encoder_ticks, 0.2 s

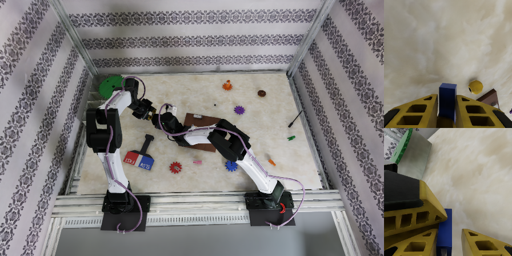R joints 55 139 90 26 14 56, 408 195 57, 71 59 -37, 18 -67 -72, 20. L joints 0 116 85 -46 24 -55, 423 218 62, 19 -41 -90, 72 -57 41, 14. Camera -177 22 957, 50 0 -87, -2 -100 -1
2673,3635,3076,2347,2206,2680,20,2048,3367,3014,1525,2321,1426,14

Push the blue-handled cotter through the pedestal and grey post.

2682,3585,3020,2357,2213,2681,20,2052,3364,3009,1542,2309,1426,0
